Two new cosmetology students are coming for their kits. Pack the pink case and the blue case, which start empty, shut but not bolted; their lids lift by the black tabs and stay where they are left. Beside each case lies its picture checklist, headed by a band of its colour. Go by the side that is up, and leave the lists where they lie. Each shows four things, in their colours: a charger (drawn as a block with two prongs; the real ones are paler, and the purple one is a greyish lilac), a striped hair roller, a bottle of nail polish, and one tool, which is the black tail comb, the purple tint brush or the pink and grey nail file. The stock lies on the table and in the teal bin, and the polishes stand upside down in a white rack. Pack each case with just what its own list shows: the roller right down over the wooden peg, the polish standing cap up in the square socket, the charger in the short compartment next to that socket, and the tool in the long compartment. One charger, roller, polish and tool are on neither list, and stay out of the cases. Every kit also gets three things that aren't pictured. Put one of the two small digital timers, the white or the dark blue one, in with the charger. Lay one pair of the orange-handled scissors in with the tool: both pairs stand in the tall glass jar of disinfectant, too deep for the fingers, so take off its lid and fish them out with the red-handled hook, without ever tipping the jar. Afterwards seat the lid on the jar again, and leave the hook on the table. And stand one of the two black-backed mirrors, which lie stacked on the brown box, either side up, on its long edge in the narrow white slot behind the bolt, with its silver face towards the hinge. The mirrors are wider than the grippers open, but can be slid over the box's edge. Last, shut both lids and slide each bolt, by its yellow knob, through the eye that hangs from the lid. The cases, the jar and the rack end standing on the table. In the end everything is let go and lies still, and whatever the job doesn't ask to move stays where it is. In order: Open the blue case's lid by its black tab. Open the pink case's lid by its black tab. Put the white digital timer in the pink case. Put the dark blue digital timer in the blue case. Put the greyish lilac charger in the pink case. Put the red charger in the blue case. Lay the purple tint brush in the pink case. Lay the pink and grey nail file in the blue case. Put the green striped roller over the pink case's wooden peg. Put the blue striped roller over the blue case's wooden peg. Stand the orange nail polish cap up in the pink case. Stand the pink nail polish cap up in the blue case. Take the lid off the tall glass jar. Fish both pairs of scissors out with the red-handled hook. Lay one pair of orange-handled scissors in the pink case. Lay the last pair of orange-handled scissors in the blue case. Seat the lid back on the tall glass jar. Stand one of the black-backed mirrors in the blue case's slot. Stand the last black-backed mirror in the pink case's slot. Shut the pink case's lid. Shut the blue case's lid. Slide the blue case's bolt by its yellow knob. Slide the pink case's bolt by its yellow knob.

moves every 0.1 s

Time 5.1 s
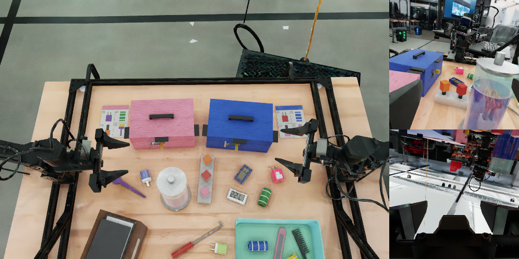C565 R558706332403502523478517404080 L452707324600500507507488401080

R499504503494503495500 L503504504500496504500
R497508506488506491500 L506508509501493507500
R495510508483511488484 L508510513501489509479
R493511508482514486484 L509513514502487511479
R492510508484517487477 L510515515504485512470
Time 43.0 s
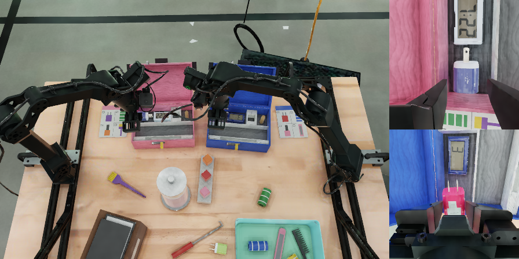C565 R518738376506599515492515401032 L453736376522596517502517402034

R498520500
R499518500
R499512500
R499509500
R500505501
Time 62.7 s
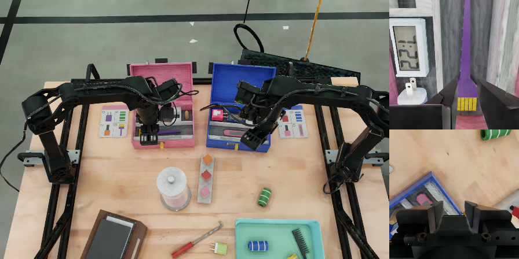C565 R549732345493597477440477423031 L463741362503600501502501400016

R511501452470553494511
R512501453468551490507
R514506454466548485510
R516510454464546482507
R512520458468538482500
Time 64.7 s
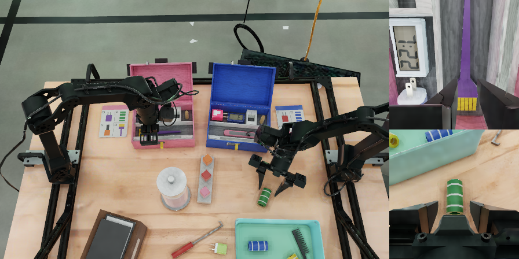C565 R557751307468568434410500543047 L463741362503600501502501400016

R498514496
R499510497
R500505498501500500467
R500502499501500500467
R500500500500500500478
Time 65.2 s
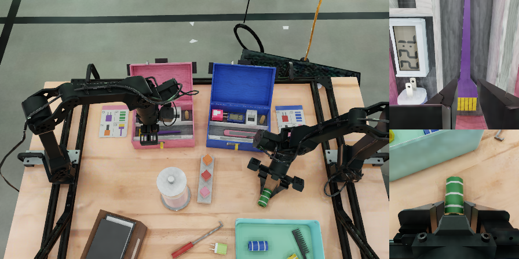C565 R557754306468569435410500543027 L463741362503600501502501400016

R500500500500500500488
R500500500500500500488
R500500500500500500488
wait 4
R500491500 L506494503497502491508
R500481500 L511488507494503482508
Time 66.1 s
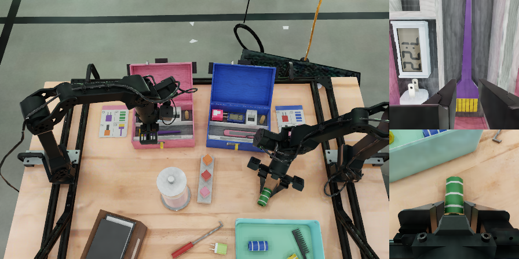C565 R557752306468568435410499544027 L464739363510599499501499400020

R493465507505495508490 L518485514493507472525
R487454515510490515490 L520486517493509466520
R476450527519482525490 L517487521498512463530
R470453535525477530490 L513487522503512463519
R463460542530474533490 L507489518506510471512
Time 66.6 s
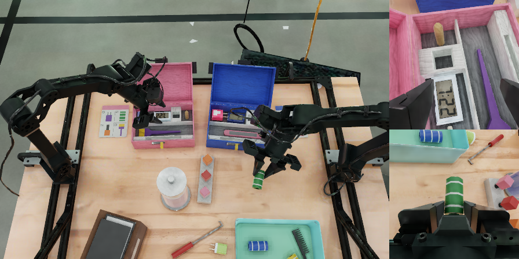C565 R546731318460572444410459512027 L472733372563577489483499401059

R460467544532473532490 L502490513506508478500
R455475546533473529490 L500493507503504488500
R453481546534474526490 L500498501501501496500
R450487547534476523490
R450491547534476521490
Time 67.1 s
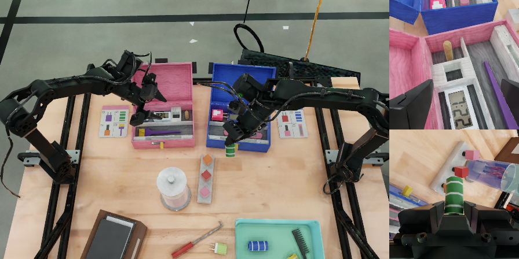C565 R522721341446576464446436445027 L473730375573567488479506402060

R449494549535477519490
R451496549535478517490
R453499550536478514490
R454500552537479513490
R459508551535481510490
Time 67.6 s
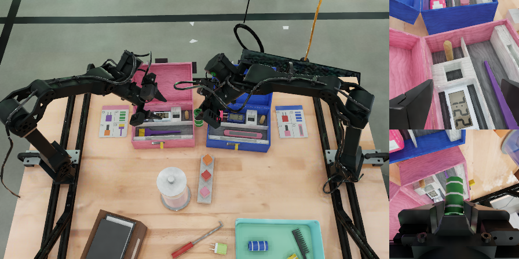C565 R498721365436575486491475404027 L473730375573567488479506402060

R464515548532483508490
R478521530520489504490
R490522515510495502490
R497513504
R499504501
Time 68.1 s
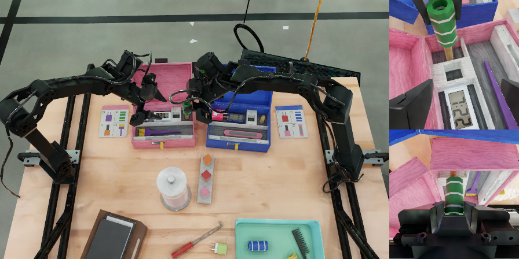C565 R490729376433574495506499400027 L473730375573567488479506402060

hold
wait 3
R500503501500501501490
R500505500500501503490
R500507500
R500508500
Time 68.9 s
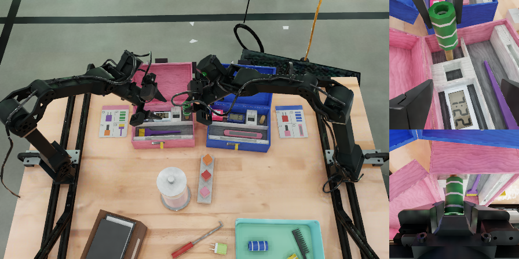C565 R490731376431572496505500400027 L473730375573567488479506402060

R499514500
R500522500
R500522500
R500518500
R500513500
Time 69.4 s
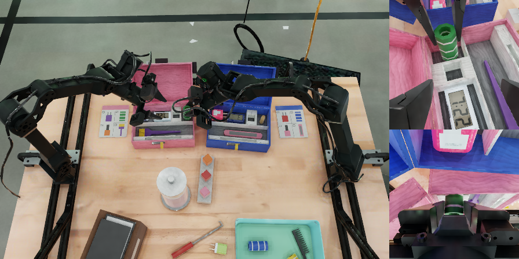C565 R490739376431572496505500400027 L473730375573567488479506402060

R500511500
R500505500
R500503500
hold
hold
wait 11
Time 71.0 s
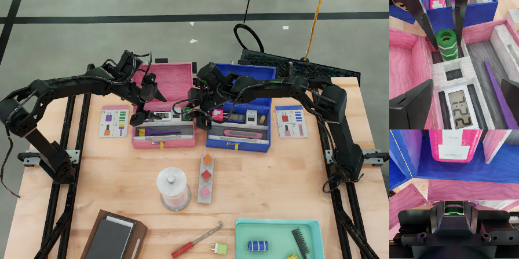C565 R490741376431572496505500400027 L473730375573567488479506402060

R500499500500500500514
R500500500500500500508
R500500500500500500505
hold
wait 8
R503490501
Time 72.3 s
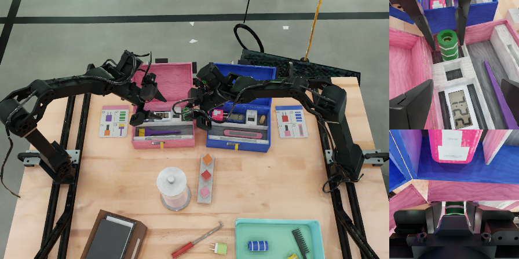C565 R490741376431572496505499400035 L473730375573567488479506402060

R506479501501500500500
R508469495
R509465488499499500500
R509473465496499496500
R510479445494499493500
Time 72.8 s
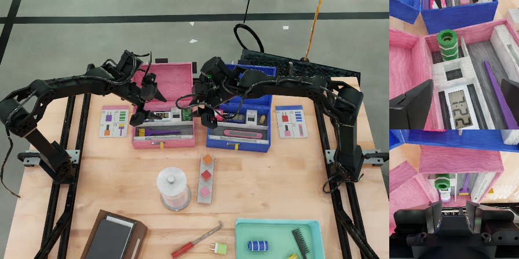C565 R495727367433574493506496400035 L473730375573567488479506402060

R511488432494499492500
R514493434494499491500
R518498436495499491500
R521499436496499490500
R526500437497500490500
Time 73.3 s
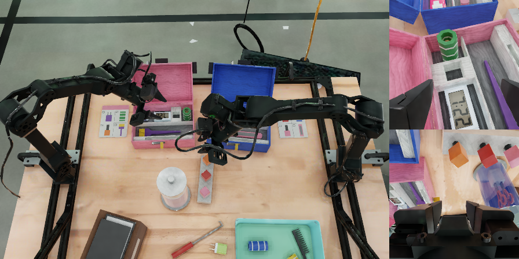C565 R503724334446583486506487401035 L473730375573567488479506402060

R530499439497500490500
R535500442498500491500
R538501443500500491500
R542504447501500491500
R545504448502500491500
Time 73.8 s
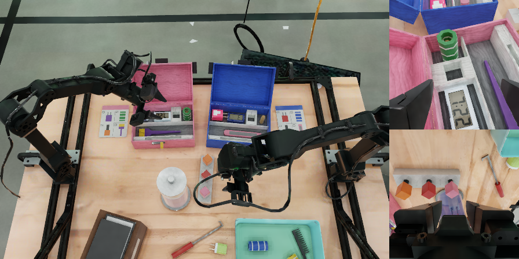C565 R520724308458590486504486401035 L473730375573567488479506402060

R547508452503500491500
R548511453504500492500
R546518457506500494500
R544523457507500495500
R537531459506500497500
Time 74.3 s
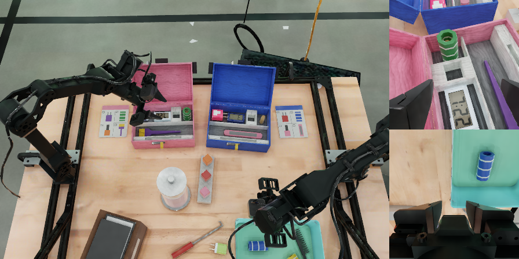C565 R545732283470595495504495400035 L473730375573567488479506402060

R529537461506500499500
R515532473504500500500
R505524483
R499512495
R499504498
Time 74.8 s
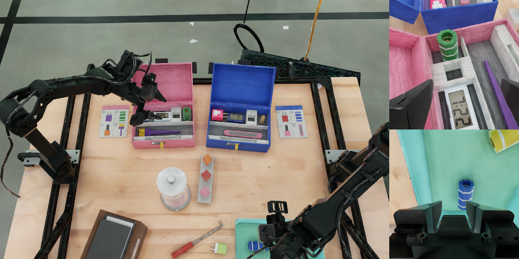C565 R551743273470595499504500400035 L473730375573567488479506402060

hold
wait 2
R500504490
R499508482
R498514485
R496521493
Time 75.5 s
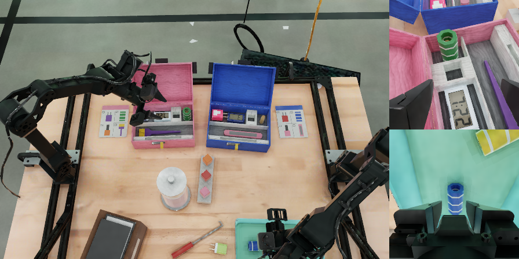C565 R550748268470595499504500400035 L473730375573567488479506402060

R496520499
R497515500
R498510500
R499508500
R499504500500500500479
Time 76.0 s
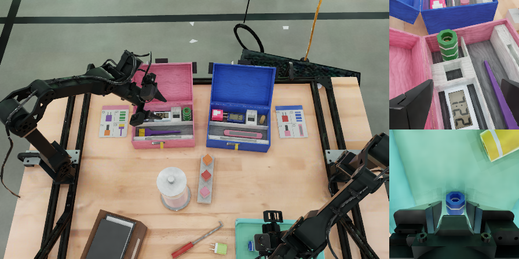C565 R549754268470595499504500400031 L473730375573567488479506402060

R500502500500500500479
R500500500500500500487
R500500499500500500488
R500500500500500500488
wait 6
R500492500 L512500501507502500500
R501483501 L524500503514504500500
R496468509496507499490 L545496501523506497500
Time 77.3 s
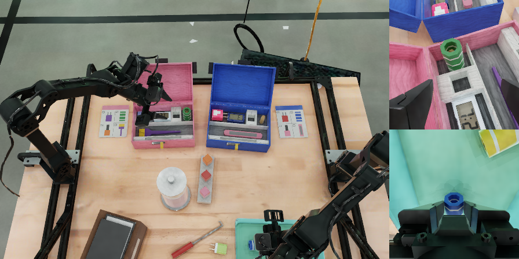C565 R549749269470595499503500400027 L479731375573568494475518405060

R492458518492515498490 L560493499529507496500
R488454531486525498490 L568489498526505494500
R487455538481531498490 L567487500521503493500
R488460545478536498490 L565488500516502493500
R490463548477538498490 L563489498513501494500
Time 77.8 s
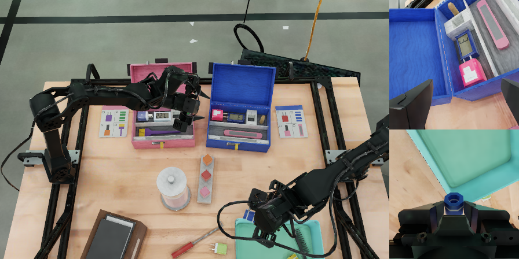C565 R543728286469594487455473415027 L512726374579560513472555421060

R493470549476540498490 L546493497508501496500
R495474548476540499490 L531497499505500497500
R495481548475540500490 L514499500
R495484547474539501490 L504499501
R495489548473539502490 L500500500
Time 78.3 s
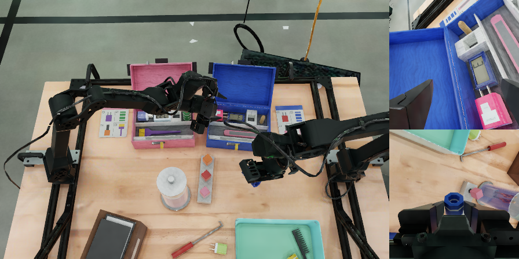C565 R540718310455585474416450481027 L523725374581556517473561425060

R496492548473538503490
R498496550473538504490
R499498552472538506490
R502501555472538508490
R505502556471538509490
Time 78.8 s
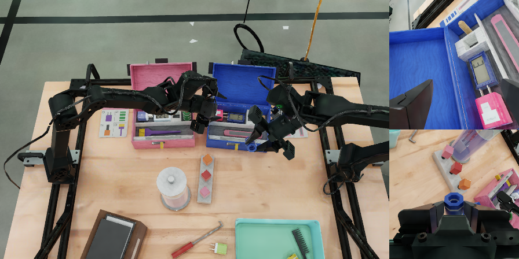C565 R540716333432569475431450553027 L523725374581556517473561425060

R512503557470537511490
R517503559470537512490
R525507556471534514490
R530509555472533516490
R530518543476527515490
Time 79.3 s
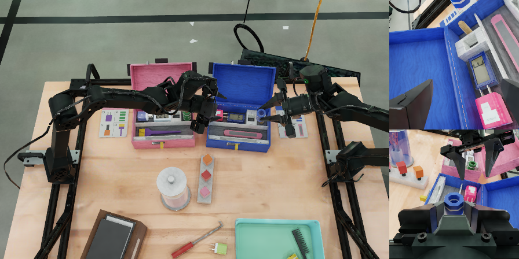C565 R551720364409541501495486599027 L523725374581556517473561425060

R526522533482521513490
R516522517490511507490
R507518508495505503490
R501510502
R501503501
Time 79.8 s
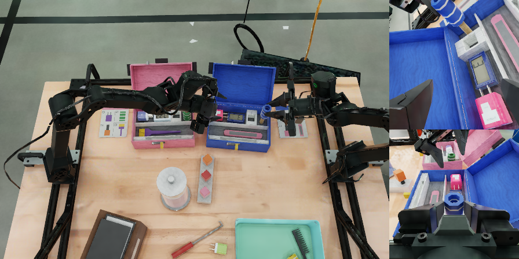C565 R556728370406532511511499599027 L523725374581556517473561425060

hold
hold
hold
hold
R499501500501499503490
R499503500501498505490
